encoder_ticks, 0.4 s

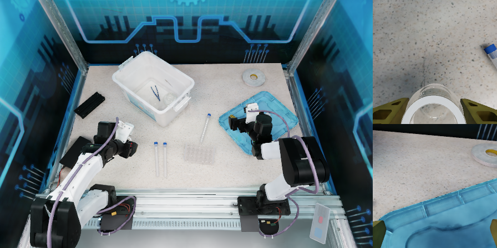R joints 4 90 21 46 -7 -5, 382 -253 86, 90 20 -38, 23 -97 3, 93. L joints -7 56 27 -29 10 14, 238 250 74, 51 -22 -83, -39 -92 1, 42. Camera -169 0 953, 50 0 -87, 0 -100 0
2096,3069,2287,2572,1967,1990,93,1974,2683,2353,1722,2159,2202,42

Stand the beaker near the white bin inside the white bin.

2096,3069,2287,2572,1967,1990,93,1973,2668,2361,1717,2157,2202,27
